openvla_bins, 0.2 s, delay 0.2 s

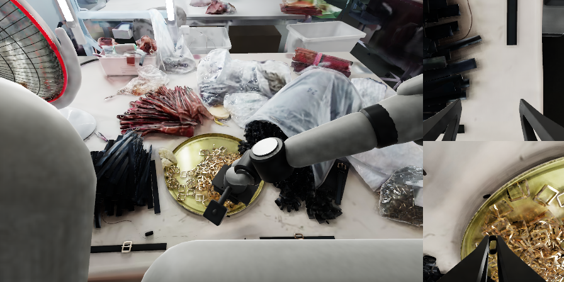R 59 158 578, 0 63 78, -83 -43 36, 8. L -391 189 491, 33 64 69, 3 72 -69, 58. Base. Camera 590, 1 -69 -72

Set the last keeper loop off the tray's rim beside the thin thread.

115 133 126 128 135 136 0 128 128 128 128 128 128 169 128 128 128
